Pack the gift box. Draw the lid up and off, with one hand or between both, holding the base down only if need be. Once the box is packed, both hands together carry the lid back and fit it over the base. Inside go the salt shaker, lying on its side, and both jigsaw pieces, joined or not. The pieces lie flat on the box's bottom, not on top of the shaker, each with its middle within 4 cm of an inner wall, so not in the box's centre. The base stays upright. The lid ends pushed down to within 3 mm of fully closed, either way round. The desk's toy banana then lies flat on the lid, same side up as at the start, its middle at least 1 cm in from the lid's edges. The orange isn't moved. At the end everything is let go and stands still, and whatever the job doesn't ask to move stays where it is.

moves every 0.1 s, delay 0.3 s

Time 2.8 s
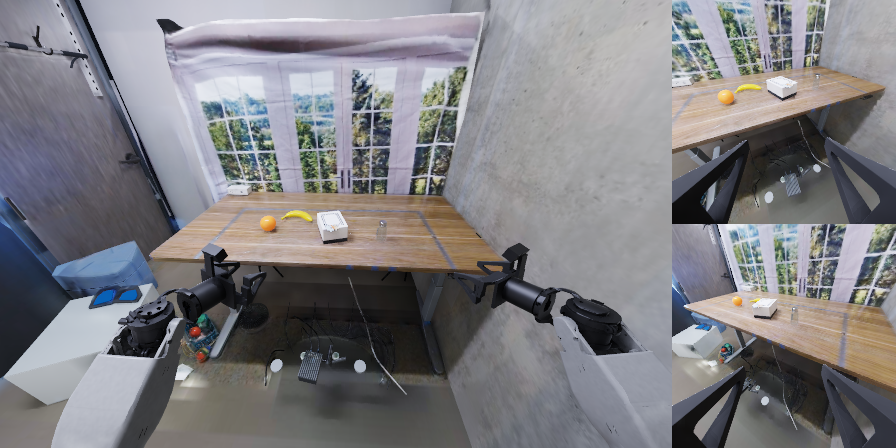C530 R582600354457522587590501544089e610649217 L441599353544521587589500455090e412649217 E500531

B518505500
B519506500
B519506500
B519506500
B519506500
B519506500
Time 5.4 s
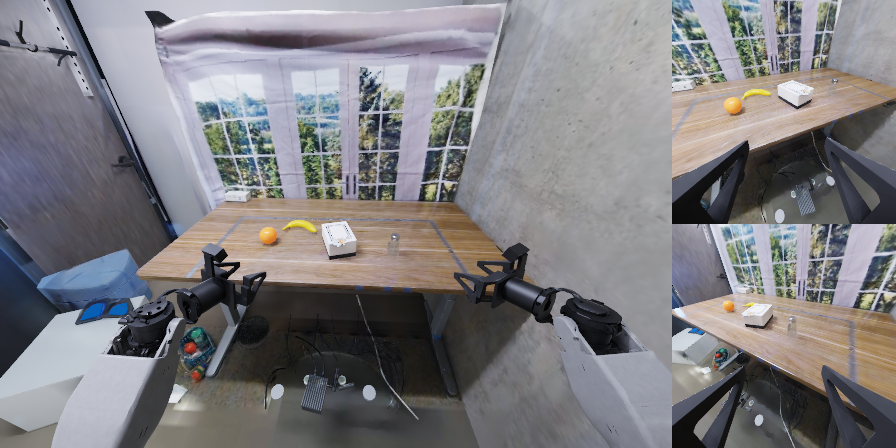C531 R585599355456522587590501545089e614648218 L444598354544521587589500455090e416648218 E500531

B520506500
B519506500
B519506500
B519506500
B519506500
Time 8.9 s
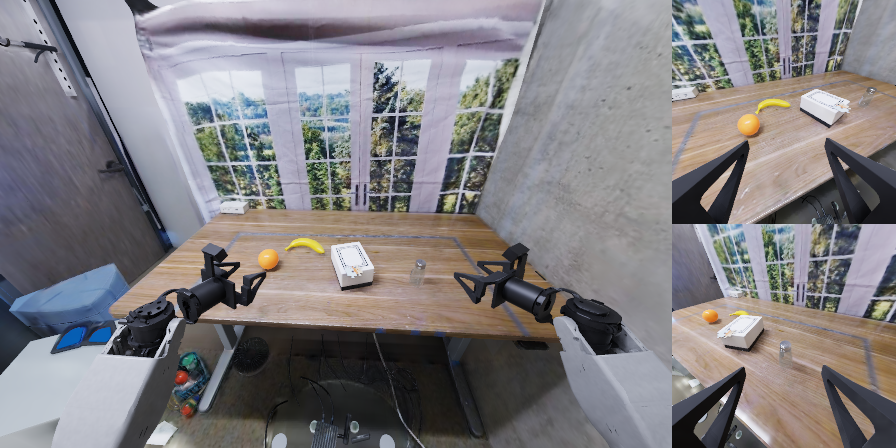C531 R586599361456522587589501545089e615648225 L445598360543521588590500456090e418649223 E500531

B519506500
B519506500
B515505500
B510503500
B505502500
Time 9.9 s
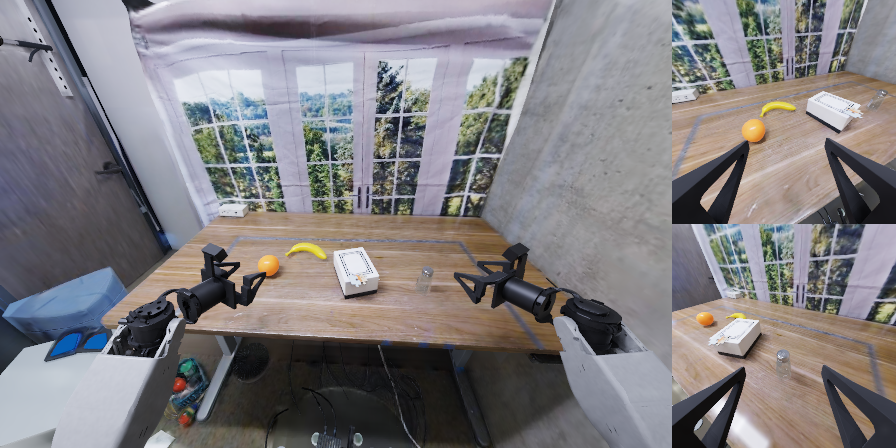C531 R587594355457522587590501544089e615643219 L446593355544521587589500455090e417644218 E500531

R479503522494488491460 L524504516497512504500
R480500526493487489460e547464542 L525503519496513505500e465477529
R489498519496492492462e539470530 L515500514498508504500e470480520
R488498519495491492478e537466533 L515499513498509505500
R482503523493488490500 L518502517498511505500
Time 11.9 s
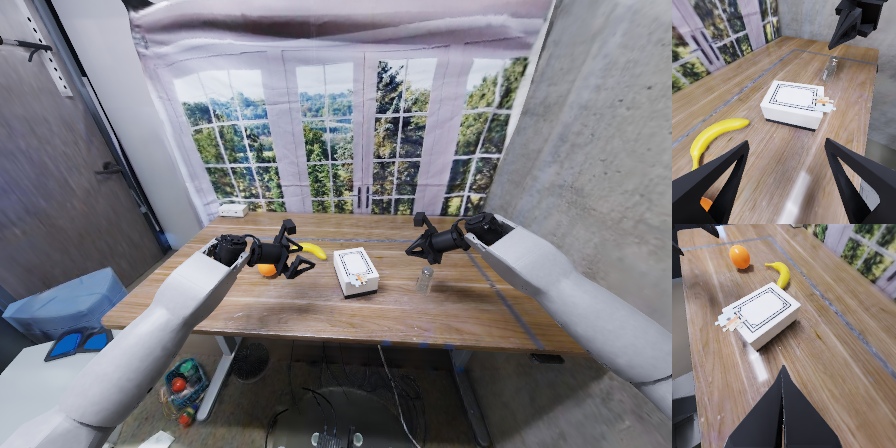C531 R555602383436566540548494587000e639601271 L481603376578547542546502411090e397615261 E500531

R474496532493485488500e465456553 L520499514498509503500
R473500529493486489500e463461549 L517501514499506501500
R474504526494487490500e463467542 L516506510499506501500
R477505522495490492500e466475534 L516513508498506502500
R480503517497493495500e472483525 L514510508499505502500
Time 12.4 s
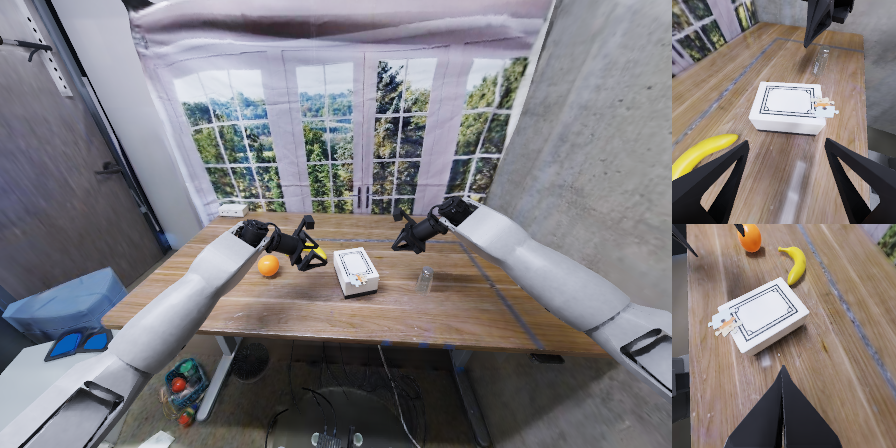C531 R547605391439576523532498595000e630590287 L490604383580553527532501405090e402608275 E500531

R488499509499496498500 L509505504499504501500
R495503502 L505503503
R502509501 L502505502
R501512500 L502508501
R500512498 L503509500
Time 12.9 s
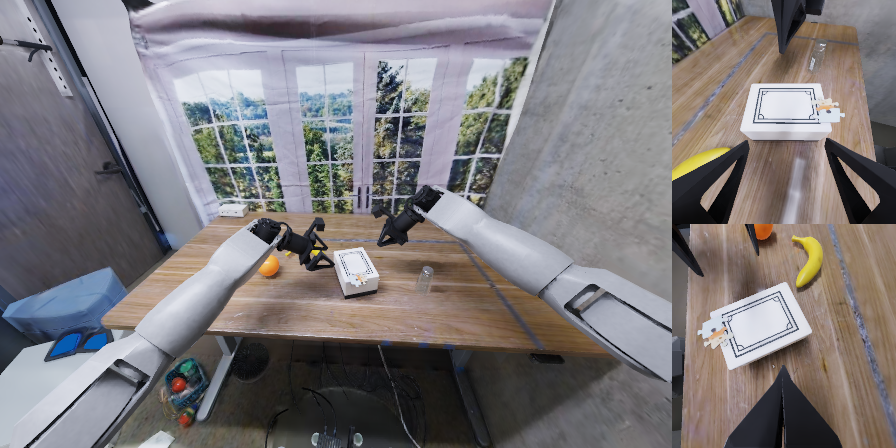C531 R538607398444582510519501598000e618581299 L496609386580556519524499403090e407606281 E500531

R500512498 L504508500
R499511499 L503511500
R499509499 L502510500
R499506499 L502507499
R500504499 L501503499
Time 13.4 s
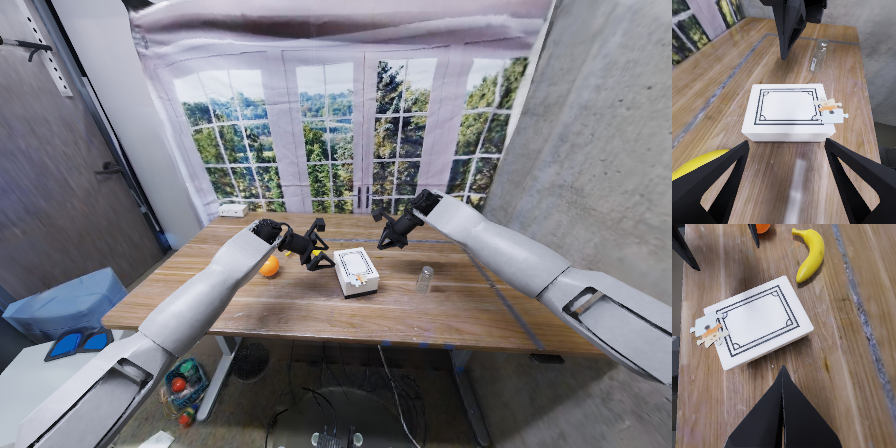C531 R538611398444582510519501598000e618583298 L497610387581556520524500403090e408606281 E500531

R500503499 L501502499
R500503499
R500502499 L501502499
hold
hold
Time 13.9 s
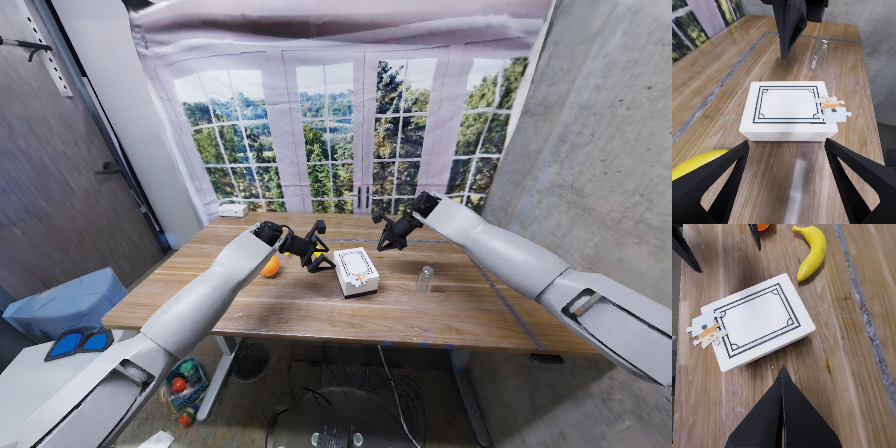C531 R538612398444583510519501598000e618583298 L497612387581556519524500403090e408607281 E500531

hold
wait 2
R497511498 L504511500500501500500
R493521496500502500500 L507521500500502500500
R490527493 L509527499499502500500
R489524491 L508525499499502500500
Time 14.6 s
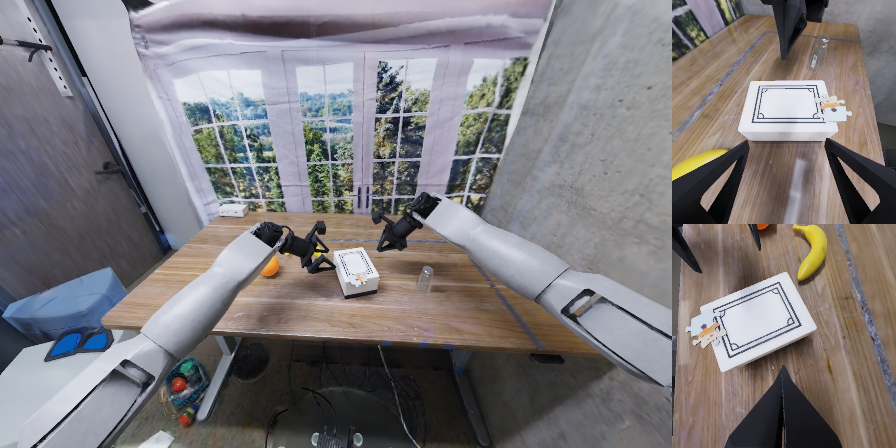C531 R538613398445583510520501598000e618584298 L497613387581556519523500403090e409607281 E500531

R491517494 L506518500
R494508497 L503509501
R493505498 L505505501500501500500
R492504498500501500500 L506504502
R490503497 L507505501
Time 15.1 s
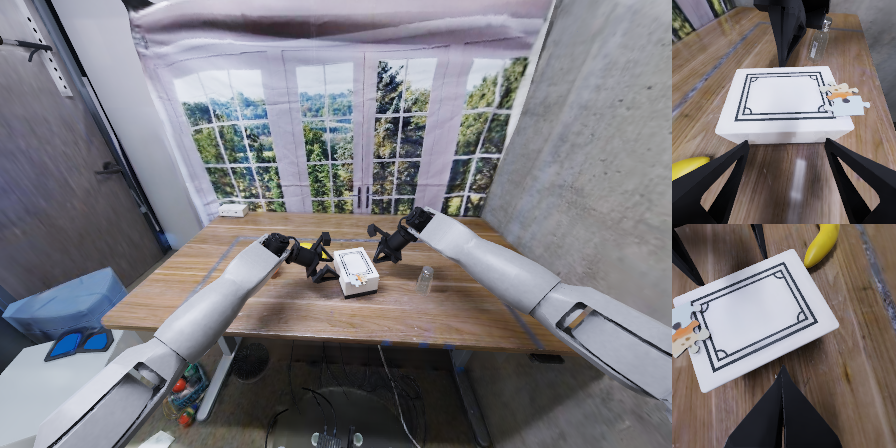C531 R535624396445583511521501598000e617589296 L501623387581556517520499402090e412610280 E500531

R492502497 L506502500
R492501498 L505501501
R490500497 L508501501
R488501496 L510501502
R487501495 L511501500
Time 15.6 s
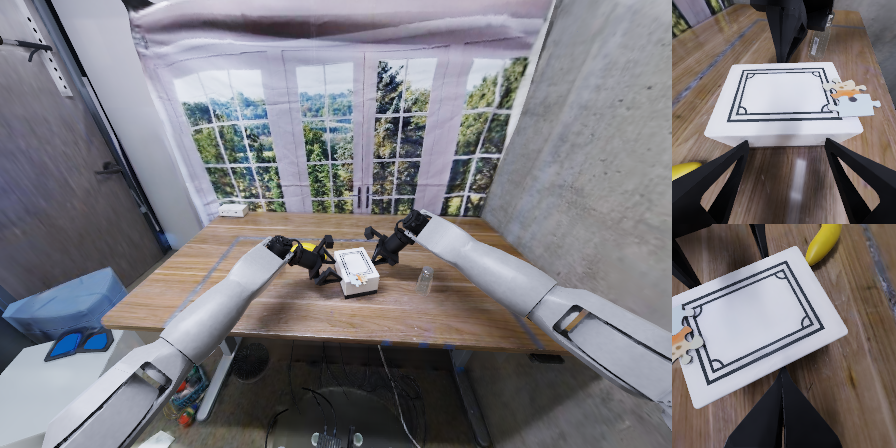C531 R533626396446583512522500597000e616591296 L503626387581556516520499402090e413611281 E500531

R486500494 L509501499
R486500493499497502500 L507501499
R486500493499497502500 L507501499
R486500493499497502500 L507501499
R486500492498497502500 L507501499
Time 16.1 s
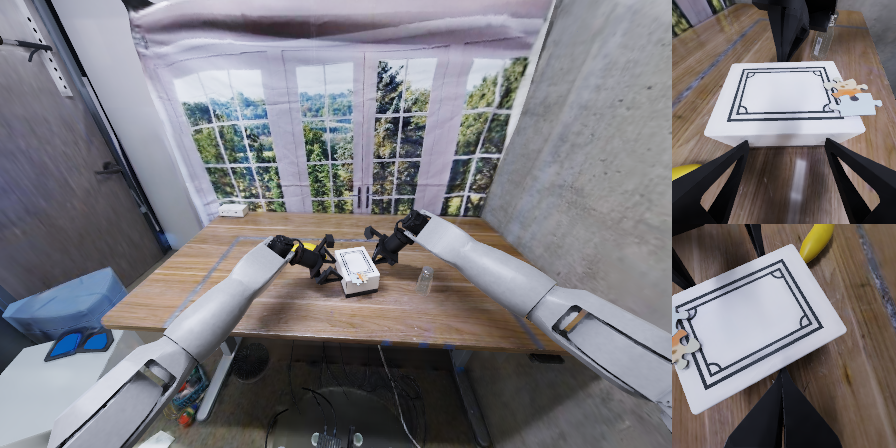C531 R533626397448584515525499597000e616591296 L503626388581556517521499402090e415611282 E500531

R486500492498497502500 L507501499
R486500492499497502500 L507501499
R486500492499497502500 L506501499
R485495492498497502500 L508496499
R483490492498497503500 L509491499
R483483492498497503500 L510485499
R483478491499497503500 L510480499
R483468491499496503500 L509470499
R483463490498496503500 L509463499501502498500
R483459490498496504500 L508459499502502497500
R482458491499495504500 L508459499502501497500
R482465490498495504500 L508464498
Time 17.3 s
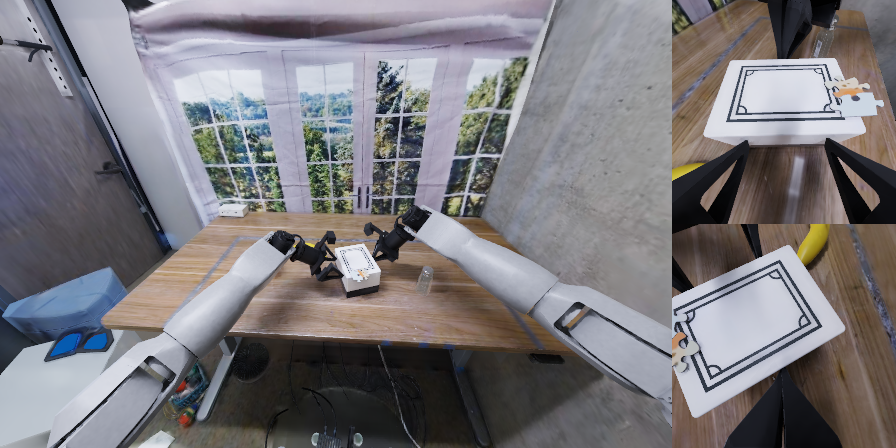C531 R534621397449585515527498596000e616589297 L504622388580558516522498402090e414609283 E500531

R483470489498495504500 L508469497
R483481488498495504500 L508479497
R483489488498496504500 L508487497
R483494488497496503500 L508492497
R483495488497496503500 L508493496
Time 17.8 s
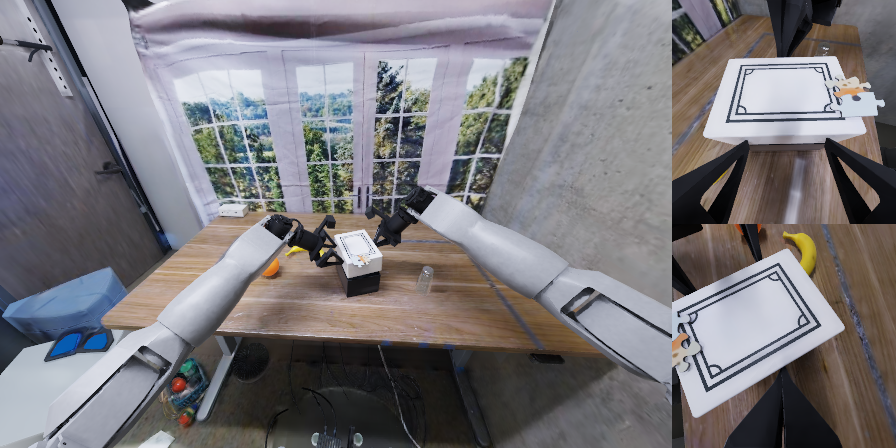C531 R534607398449584517527497596000e617583299 L503609389580558518522499403090e413605285 E500531

R483495488497495503500 L508493497
R483496488497495503500 L508493497
R483496488497495504500 L508493497
R483495488498495504500 L508493497
R483495488498496504500 L508493497
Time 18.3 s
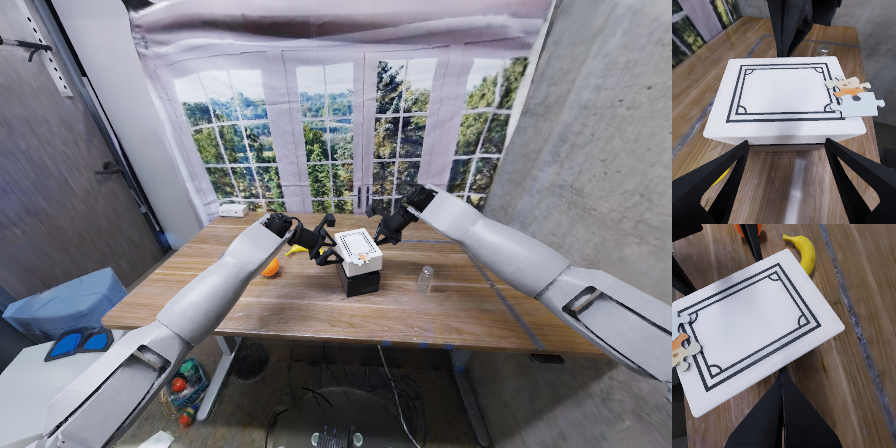C531 R534606398449584516527497596000e617582299 L503608389580557518522499402090e413605285 E500531

R469495484498492503500 L495493490500499498500
R456495480497489503500 L483493484500495498500
R444495477497486503500 L473494479500493498500
R440494476498486504500 L469499478500493499500
R449493478498488504500 L478500483500495500500
R451493477497488503500 L479501483500494500500
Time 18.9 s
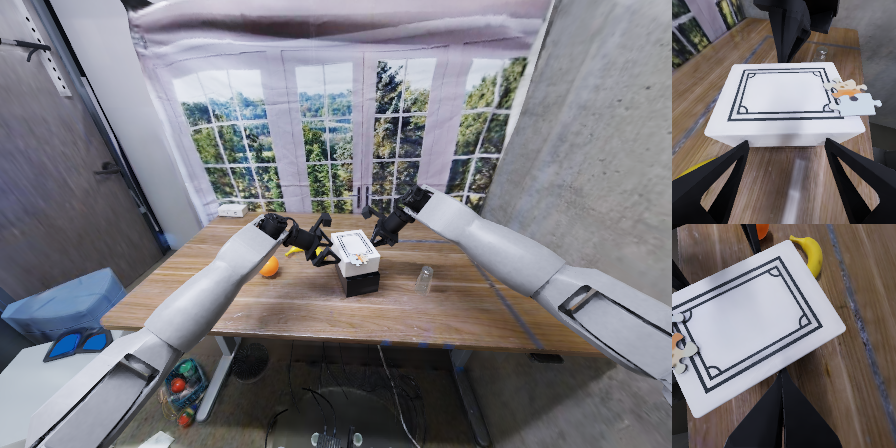C531 R529606396448585514522498597000e615582300 L499606386579557522527499404090e409606282 E500531

R449492476497487503500 L477501481500493499500
R451490477497487504500 L480498483501495498500
R449491476497487504500 L477501483500495499500
R448493475497487503500 L476502482500493500500e475497473
R452492475497488503500 L480499483500494499500e476494476
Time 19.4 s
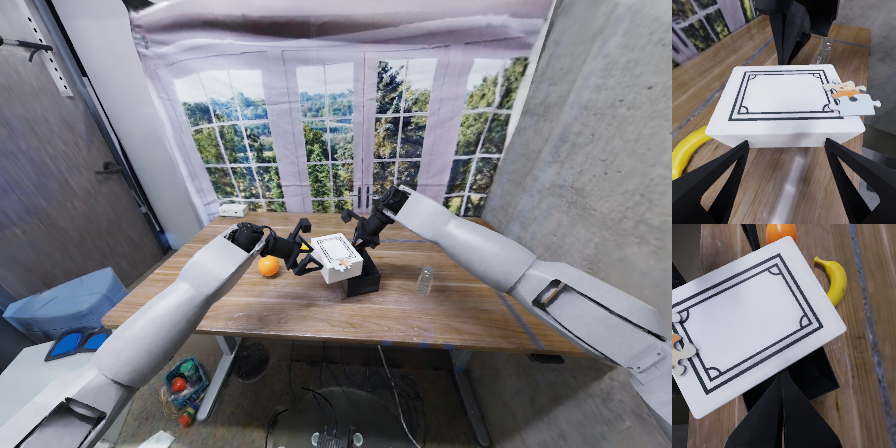C531 R513607392447585507510498600000e607582304 L484606378576557532539499408090e398609269 E500531

R450493474497487503500 L477500483500495499500
R448493473497487503500 L475499483501494499500
R453494474497488503500 L480499484501494499500
R451497473497488503500 L479506483500494500500
R450501472496487503500 L476509483500493500500e478490470
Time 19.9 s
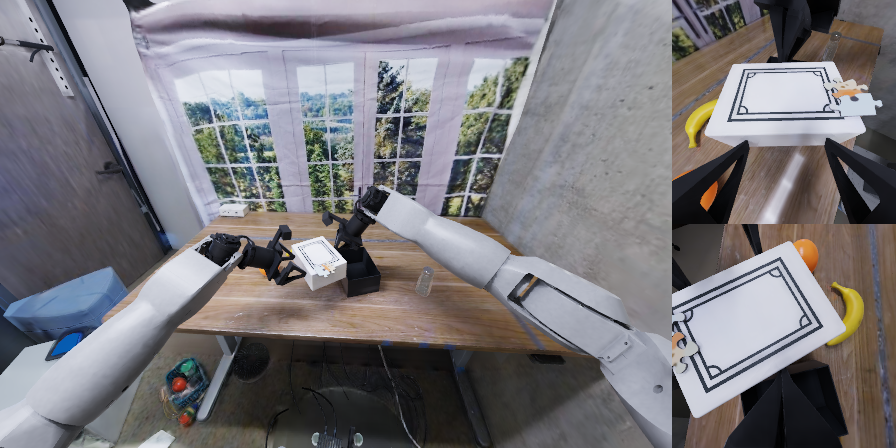C531 R498607388446584501498498600000e597581308 L472606371572557540549499413090e387607257 E500531

R454500473496488503500 L480507485500495499500e479487474
R459510474496489503500 L484516488500497499500
R464519477497490503500 L488523491501497499500
R471520478496492502500 L495521493
R477526478495494502500 L499525495
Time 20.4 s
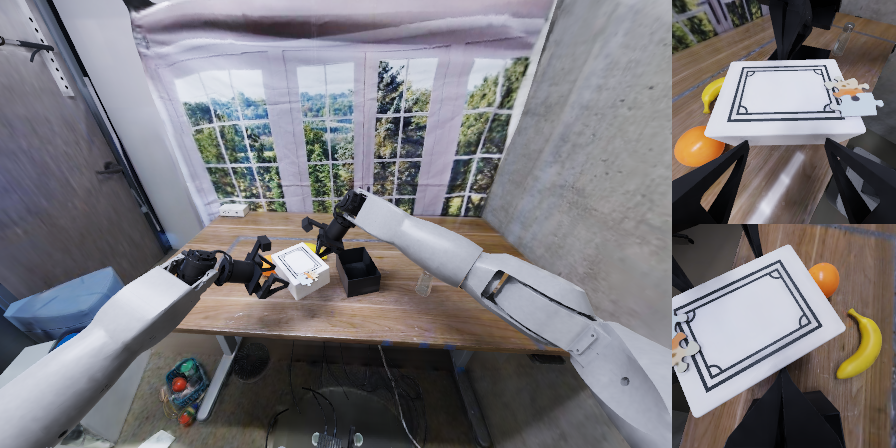C531 R484609384447584495486497599000e587581310 L459610364567558547559499419090e379605243 E500531

R481523481496495503500 L502522499e498500494
R483522483497495503500 L504520500e499500496
R484515482496495502500 L504512499
R483511483497496502500 L504506500
R484508485498496503500 L504504501
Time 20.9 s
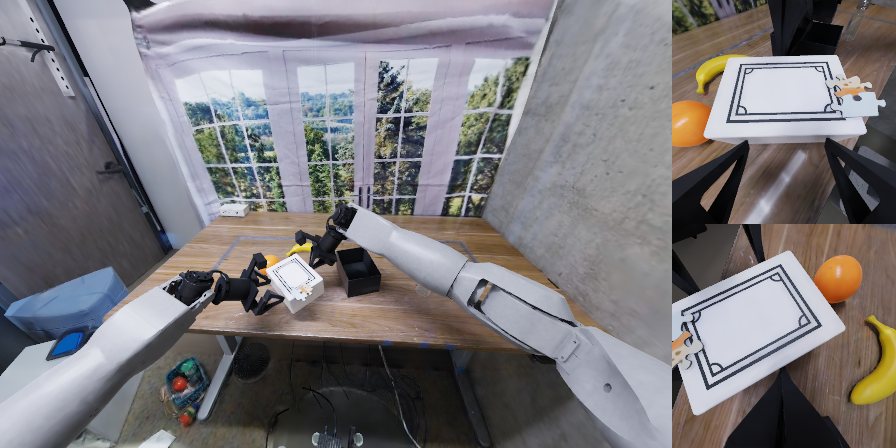C531 R480621383447584492482498598000e583585309 L456624362565558549561499421090e377606237 E500531

R484509485497496503500 L505505501
R486509484496496502500 L506504501
R486505484497496502500 L506499502
R485502485497495502500 L506498501
R485503484497495502500 L506500501
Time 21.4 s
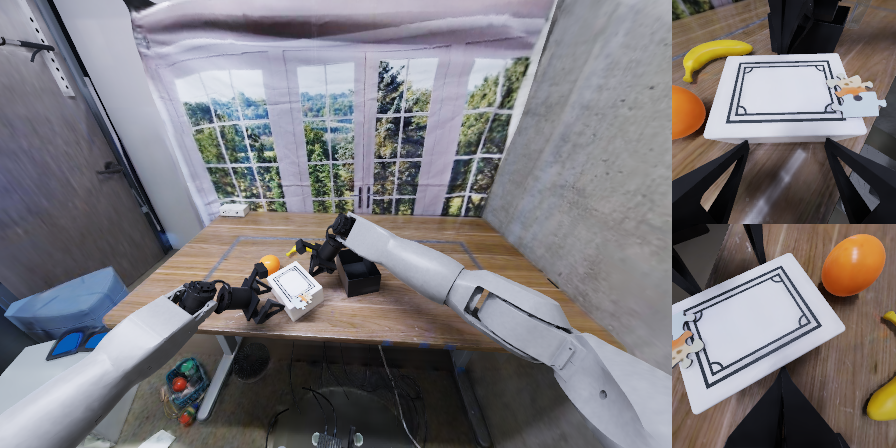C531 R479628382447584492482498598000e582589308 L455631362565558549561499421090e377607235 E500531

R485505484497496502500 L506502501
R484506484497496502500 L505504501
R484504483497496503500 L505504501
R483501482497495503500 L505503500
R483500482496495503500 L505502500
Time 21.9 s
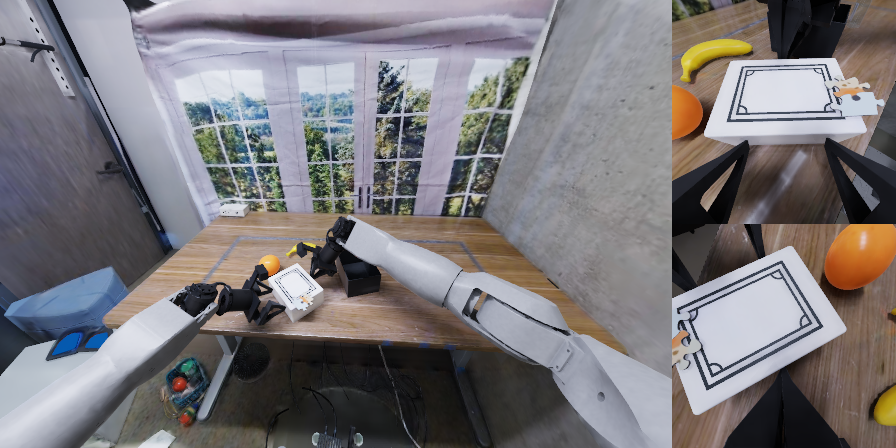C531 R480631383447585492482498598000e582590307 L456632362565557550561499421090e378608235 E500531

R483500482496495502500 L505501499
R483500482496496502500 L506501499
R484500482497496502500 L506501499
R484500482497496502500 L505501500
R484500482497496502500 L505502500
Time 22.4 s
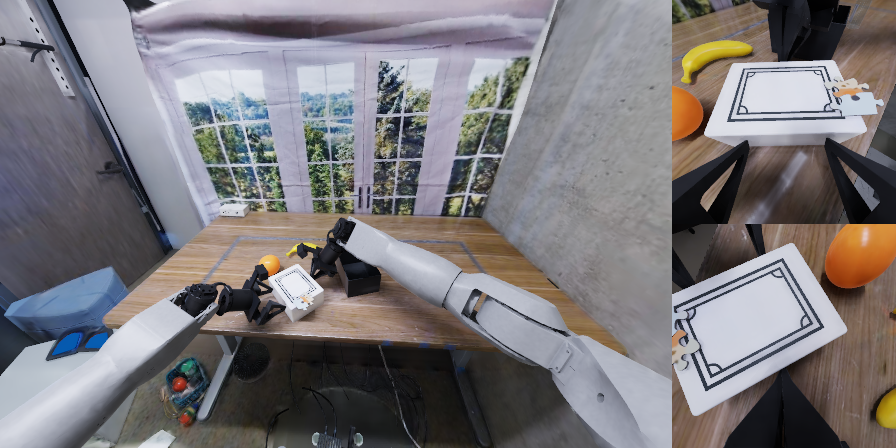C531 R480632383447584492481498598000e581590307 L456632362566557550561500420090e378608235 E500531

R484500482496496503500 L505501500
R484500482496496503500 L505501499
R486500485497495503528 L504501499
R488499488497495502528 L503501499
R491499489496496502522 L502501499
R492498488495496502505 L500500500
R493498490496496502500 L498499501
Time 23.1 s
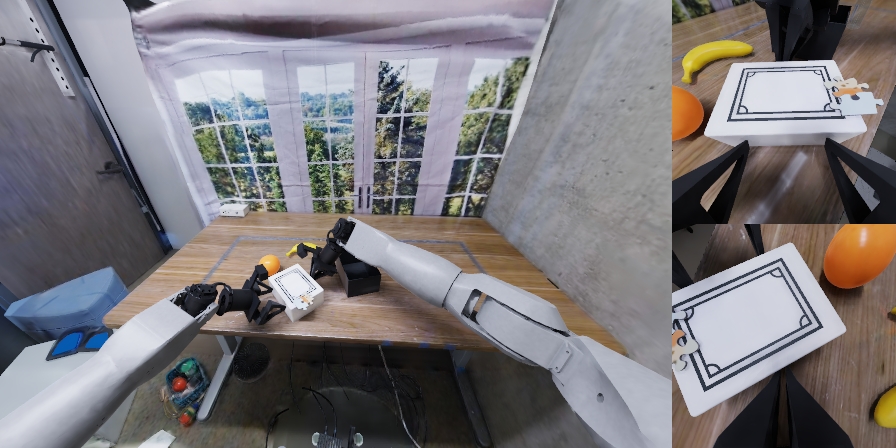C531 R480632384447584493482496598015e581590307 L456632362566557549560499420090e378608235 E500531

R495498493496496501500 L497499501
R498496496497497501500 L495497499
R500494499498498501500 L493495497
R503486502 L492495496
R506480505 L491493496
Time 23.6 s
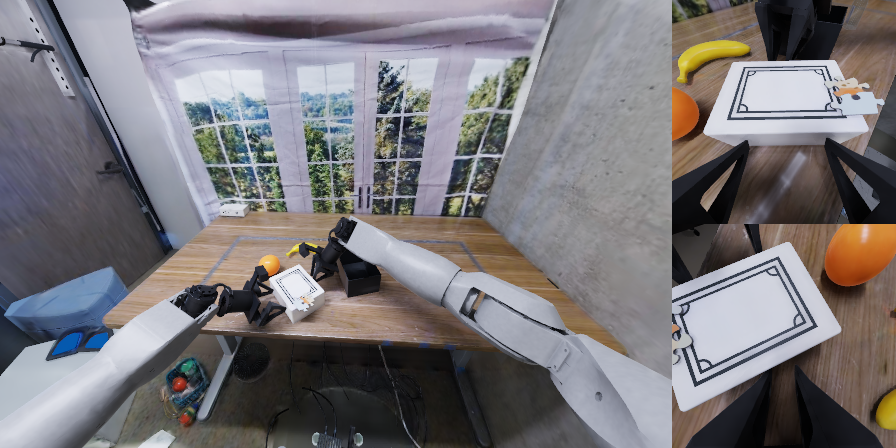C531 R481632384446584489479499598027e581589308 L456632362567556549560499420090e378608235 E500531

R507471502505500501500 L494494497
R508467496510500501500 L497497498
R511475488515501502500
R513487485518501502500
R513495479518501502500
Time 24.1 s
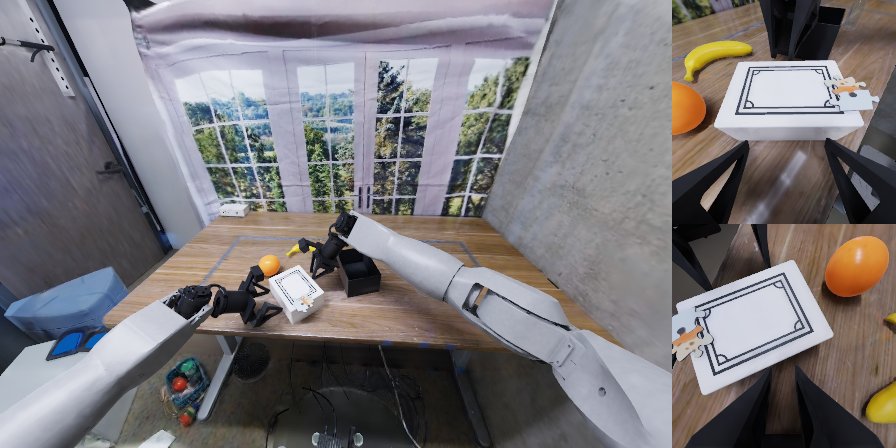C531 R480625382445583489476497597027e583588308 L454631360566556549560499420090e376606233 E500531

R512501476518501501500
R511499476518501502500
R510496477518501502500
R510496478517501502500
R510496478518501502500e526517479
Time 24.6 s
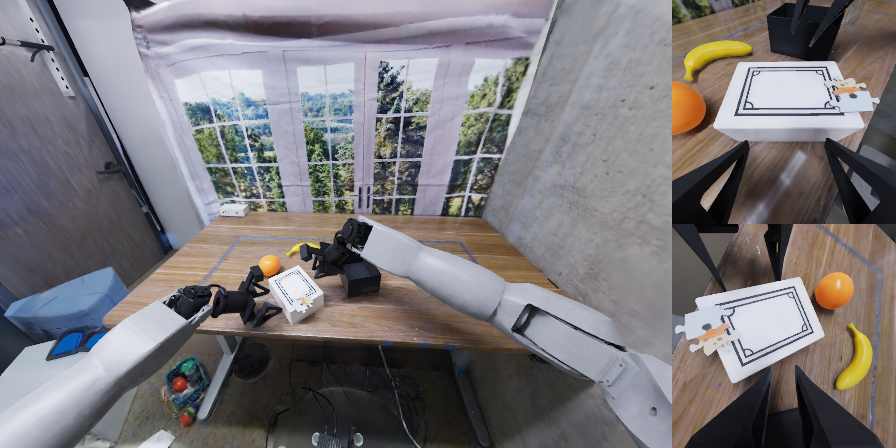C531 R484618375442580517479465591027e601592302 L454631360567556549560499420090e376606233 E500531

R509496478518501502500e525517478
R509499475517501502500
R508499477517501502500
R507500477518501501500
R504504477518501501500
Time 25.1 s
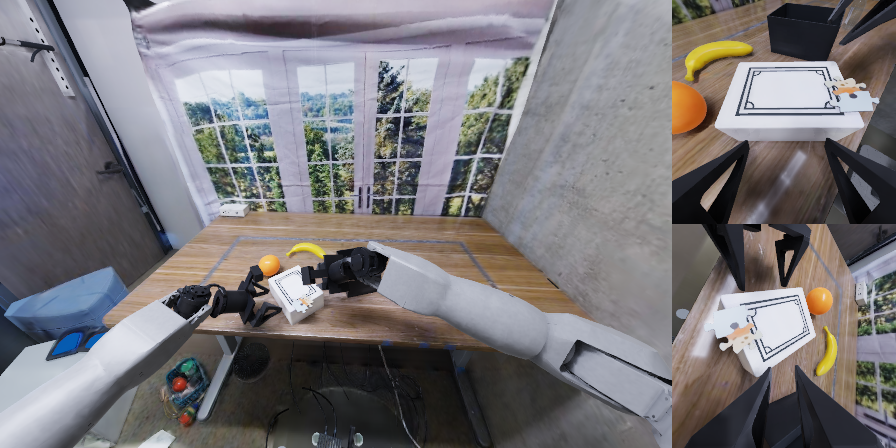C531 R486615365440567543483436575027e614599292 L454631360567556549560499420090e376606233 E500531

R501506476518500502500
R499509476517500502500
R498512476517501501500
R497512476517501502500e503522478
R496510478516501502500e501523478
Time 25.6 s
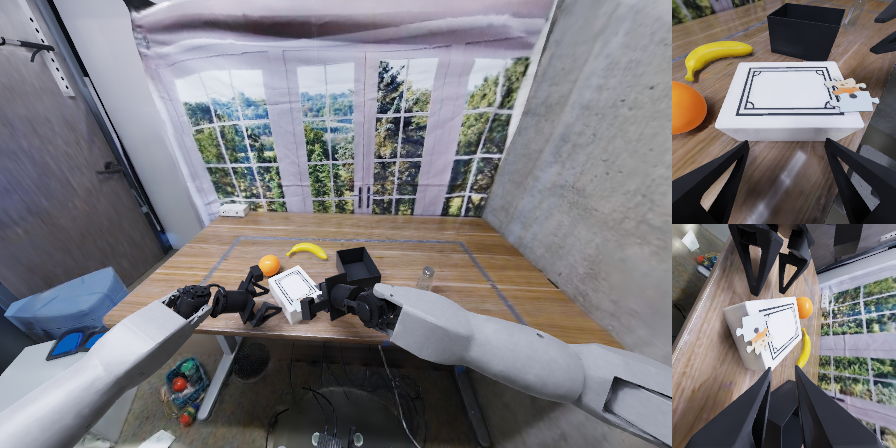C531 R487615355439546564486414549027e621605283 L454631360567556549560499420090e376606233 E500531

R499511484509501501500
R498509487507501501500
R498503491510501501500
R498503491510500501500
R498507492504500500500e498512488
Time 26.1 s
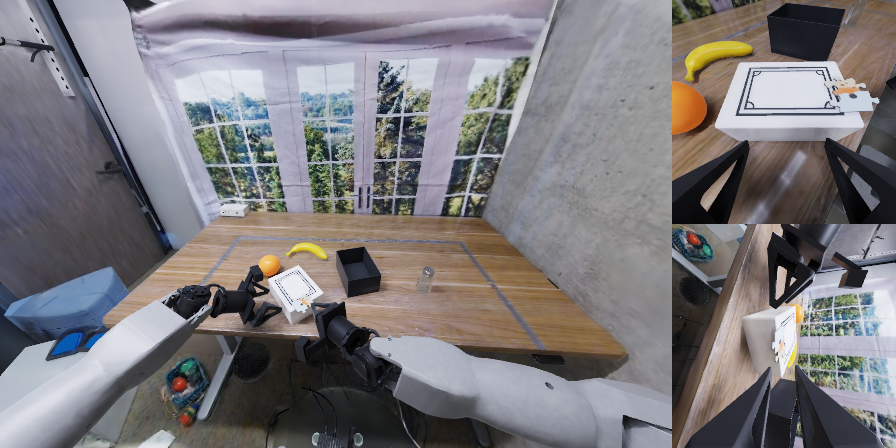C531 R485620345439527574488404526027e623614274 L454631360567556549560499420090e376606233 E500531

R498505499e495512490
R496504503501500501500
R493504503
R495503505
R495504505501500500500
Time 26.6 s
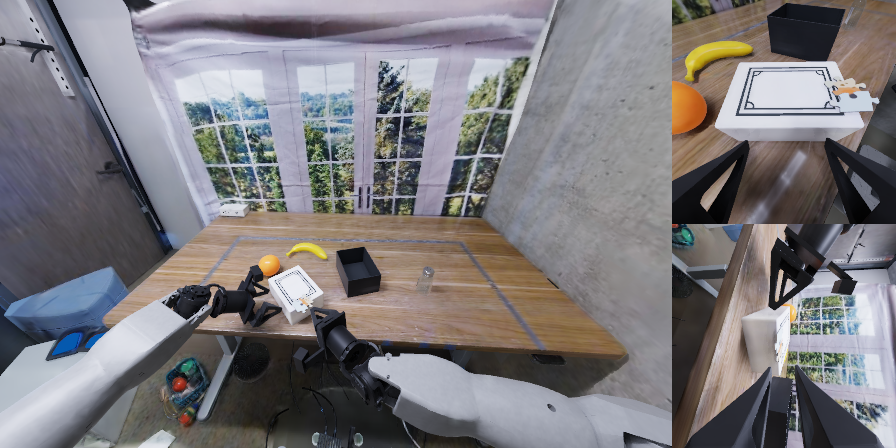C531 R485621342439518577490402515027e622618271 L454631360567556549560499420090e376606233 E500531

R496502504e493509495
R498500502e495508495
R498502499
R499502499
hold
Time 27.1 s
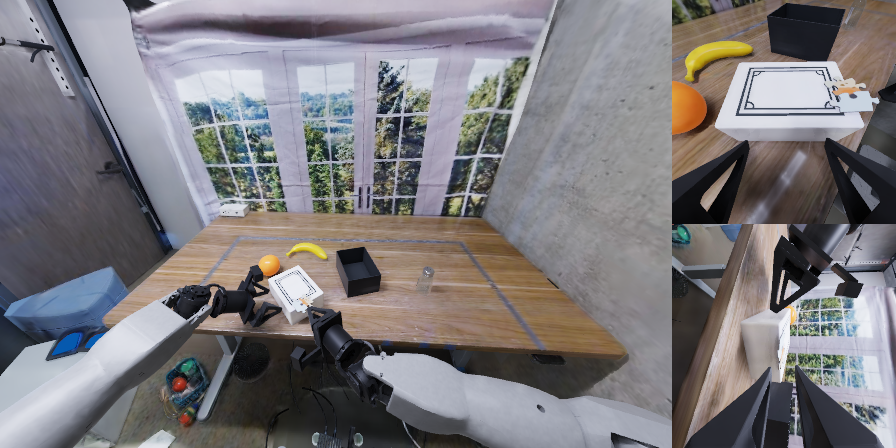C531 R483622344439516578490401512027e620620270 L454631360567556549560499420090e376606233 E500531

hold
R494499506500501500500
R490500510
R490499508
R492498507
R494500508e490507499
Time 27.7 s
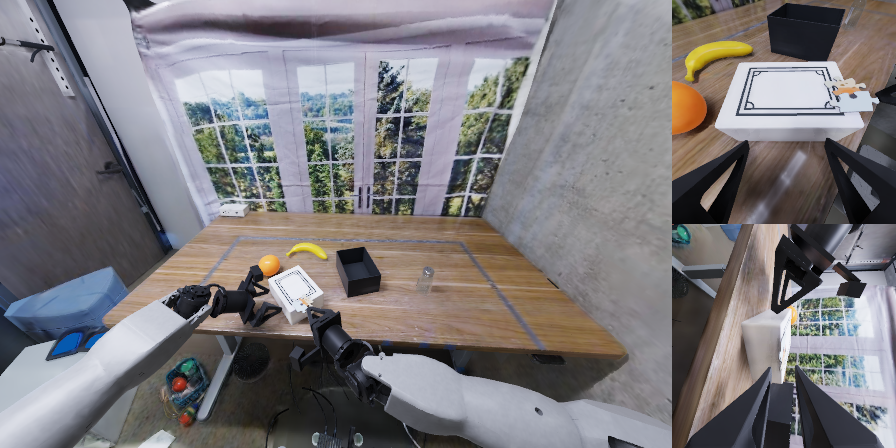C531 R482623345439516578490401513027e618621270 L454631360567556549560499420090e376606233 E500531

R495501509e489508497
R495500505
R495504502
R496503505
R496502506
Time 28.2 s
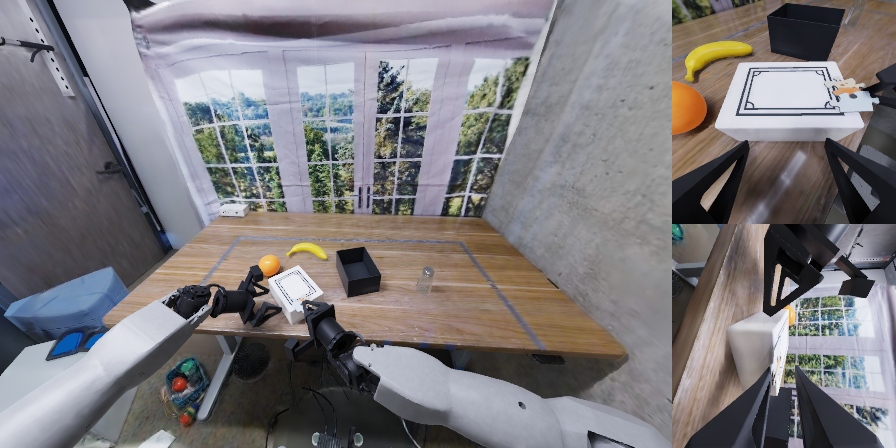C531 R478622349440515578491401513027e614623271 L454631360567556549560499420090e376606233 E500531

R495500506
R497499503e494505498
R499498502e496504498
hold
hold
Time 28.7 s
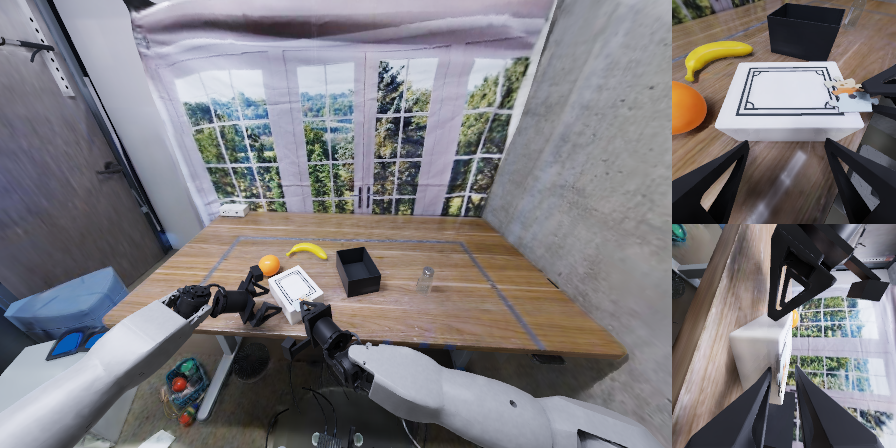C531 R476624351439516578490401513027e611624271 L454631360567556549560499420090e376606233 E500531

hold
R500501499500501500495
R500500500500501500495
R499500499500500500492
R499500500500500500492
R500500500500500500492
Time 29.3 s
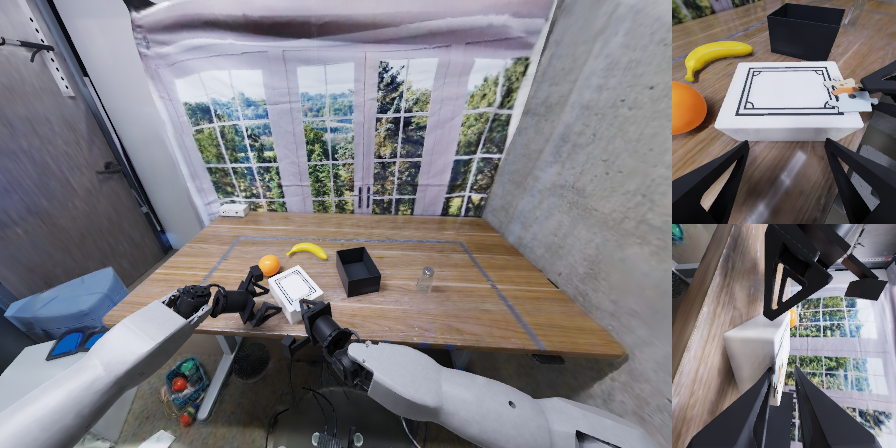C531 R476624352440516578491401513024e610625271 L454631360567556549560499420090e376606233 E500531

R500500500500500500494
R500500500500500500495
R500500500500500500495
R500500500500500500495
hold
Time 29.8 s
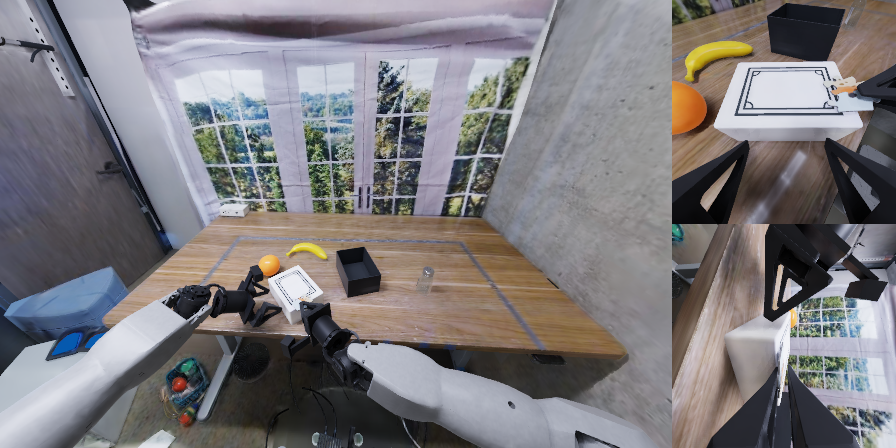C531 R476624352440516578491401513009e610625271 L454631360567556549560499420090e376606233 E500531

hold
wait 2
R500493500
R500486500
R501474501
R501463502
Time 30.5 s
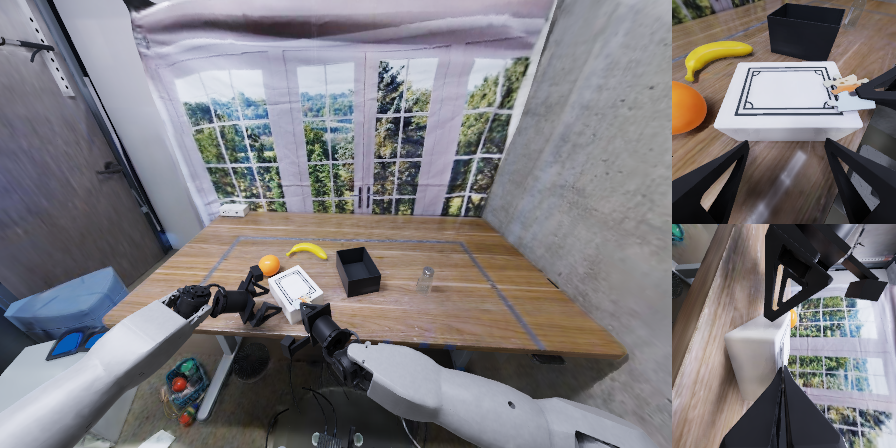C531 R476624352440516578491401513001e610625271 L454631360567556549560499420090e376606233 E500531

R508462512497502498500
R514465522493504495500e499484518
R520476531490505493500e499483518
R522486533489505493500
R514495523491503495500
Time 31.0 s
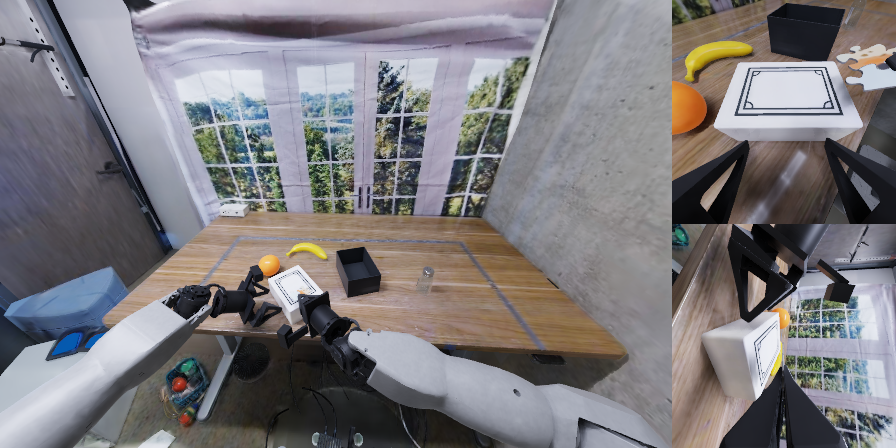C531 R477613352441522577488403519001e610621276 L454631360567556549560499420090e376606233 E500531

R516494525492504495500
R520495530489505493500
R517494526491504494500
R517487529493504495500e494487514
R517492528489504494500e491486515
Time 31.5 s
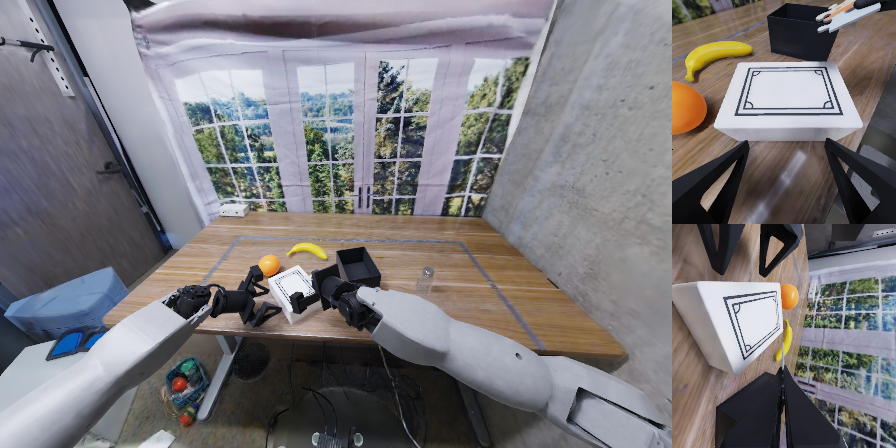C531 R485610364450544575478410538001e610613284 L454631360567556549560499420090e376606233 E500531

R513498523491504495500
R514492525492504495500
R518492528489504493500
R515492526491504495500
R515488528493504495500
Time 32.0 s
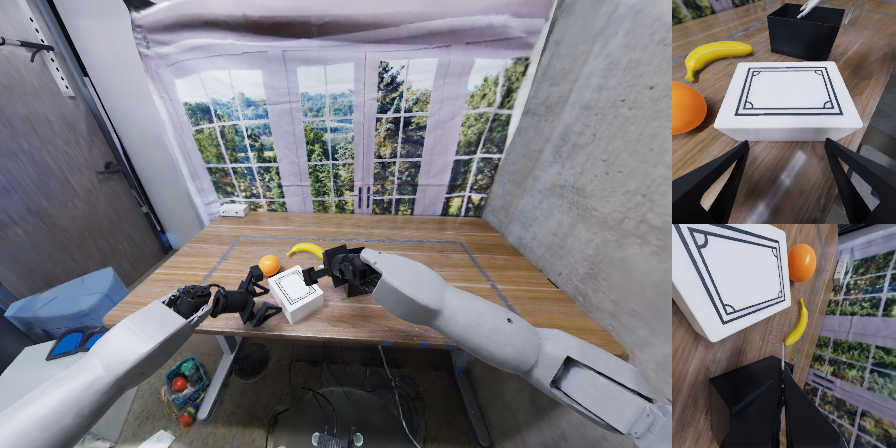C531 R494609377461561569473421555001e607605291 L454631360567556549560499420090e376606233 E500531

R516494527489504494500
R514496523491504494500
R515491526492504495500
R516492526489504494500
R514494525491504494500
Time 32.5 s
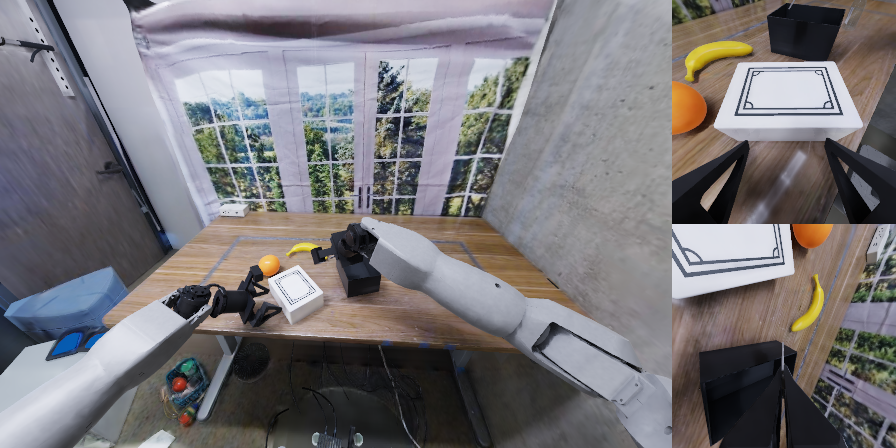C531 R502608389473577558470436571001e604596299 L454631360567556549560499420090e376606233 E500531

R511492522494503495500
R509496517493502496500
R510500517493503496500
R509499515494502497500
R505497510496501498500
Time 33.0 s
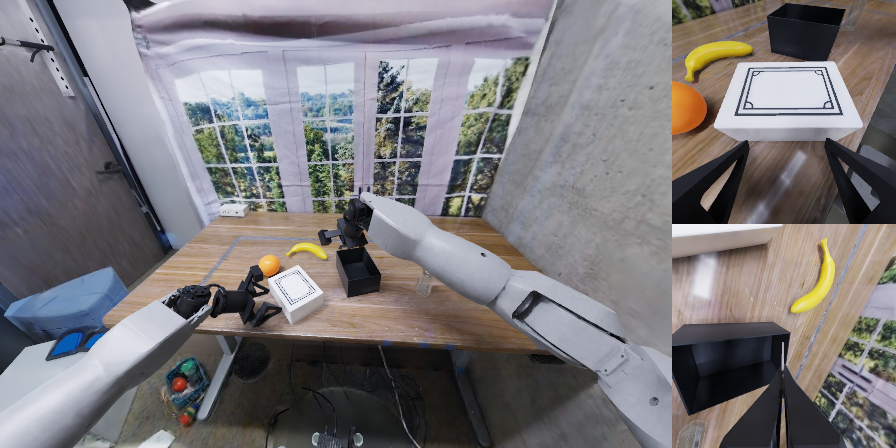C531 R509606399483587547469451581001e598586305 L454631360567556549560499420090e376606233 E500531

R502500506
R501504503
R500507502
R501509501499501499500
R501510501
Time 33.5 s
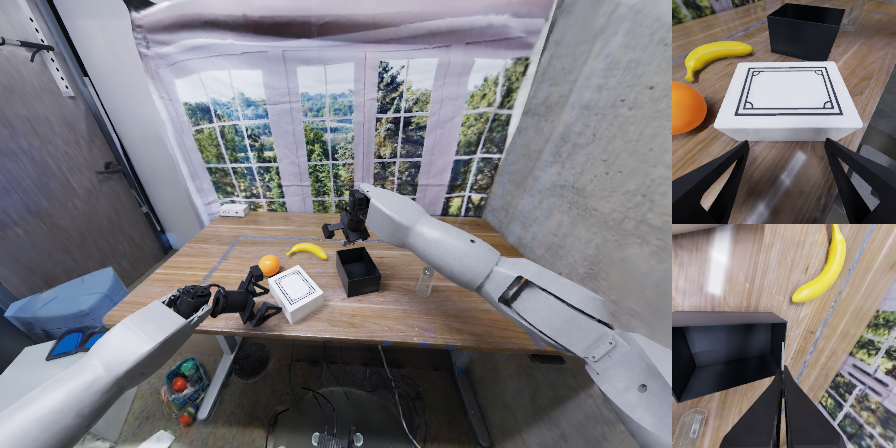C531 R513607404488591540469458585001e594582308 L454631360567556549560499420090e376606233 E500531

R500508501
R500505501
R501502501
hold
hold
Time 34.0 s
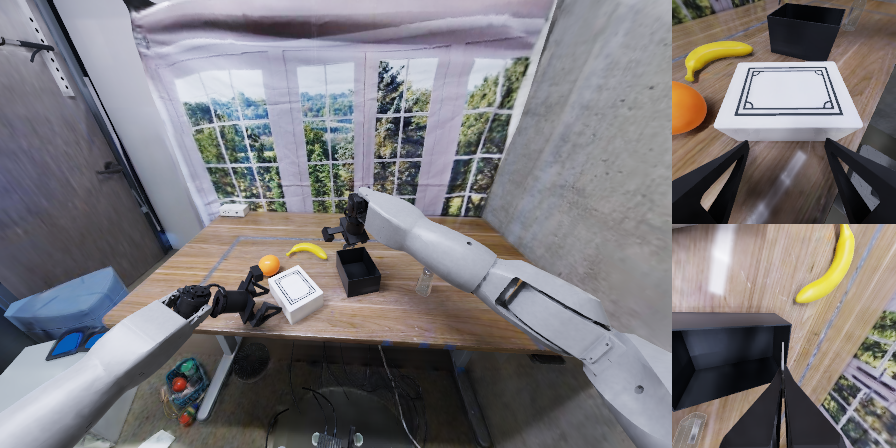C531 R513610404489591539469460586001e593583308 L454631360567556549560499420090e376606233 E500531

hold
R500512501
R499525501499501500500
R499535500
R498534499
R497525500
R499518501
